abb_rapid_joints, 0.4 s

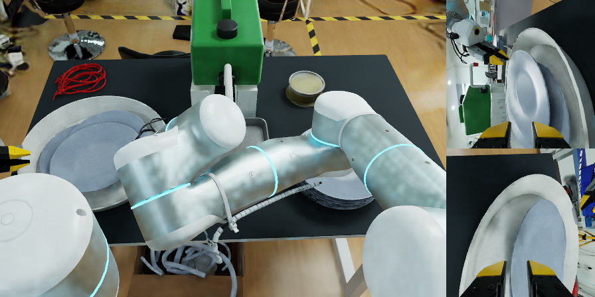R joints 13 23 -103 120 40 166 -119, 612 245 87, 21 61 -76, 33 69 64, 24. L joints 90 103 43 90 9 19 132, 631 504 107, 38 -86 -34, -13 32 -94, 23. Camera 57 38 845, 63 -2 -78, -2 -100 1
T_ROB_R: MoveAbsJ [12.6,22.6,-103.4,119.6,39.6,165.5,-119.0], vmax, fine, tool0;
T_ROB_R: g_MoveTo 24.2;
T_ROB_L: MoveAbsJ [89.7,103.2,43.4,89.7,8.9,19.0,131.6], vmax, fine, tool0;
T_ROB_L: g_MoveTo 23.2;

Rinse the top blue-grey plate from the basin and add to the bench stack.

T_ROB_R: MoveAbsJ [14.8,24.0,-105.3,117.2,39.4,165.2,-120.0], vmax, fine, tool0;
T_ROB_R: g_MoveTo 24.0;
T_ROB_L: g_MoveTo 24.5;
